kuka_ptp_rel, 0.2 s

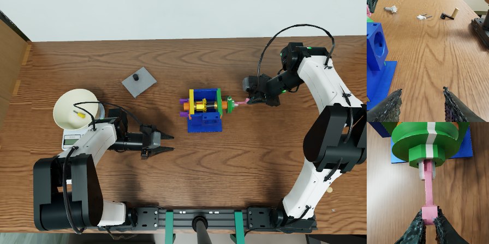R joints -2 124 102 -75 -35 -96, 394 -175 115, -7 58 -81, 100 2 -7, 9. L joints 4 96 46 -53 74 104, 235 106 134, 2 -96 -29, -100 -2 1, 30. Camera 68 33 799, 34 4 -94, 0 -100 -4

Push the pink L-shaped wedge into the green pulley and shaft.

R: PTP_REL {A1 0.33, A2 0.20, A3 0.24, A4 -0.01, A5 -0.03, A6 0.36}
R: GRIP(0.0)
